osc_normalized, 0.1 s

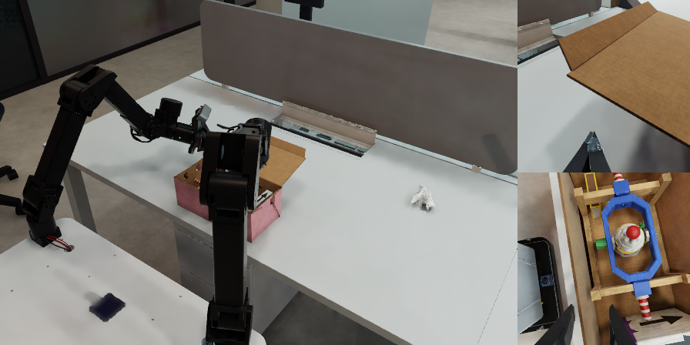R 300 -59 121, 11 54 -83, 98 -18 1, 26. L 512 138 85, 47 -85 -24, -87 -49 0, 0. Camera -411 -663 833, 67 48 -57, 58 -81 0

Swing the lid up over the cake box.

[-0.015, 0.013, -0.003, 0.011, -0.015, 0.082, 0.51, 0.000, 0.000, 0.000, 0.000, 0.000, 0.000, 1.00]
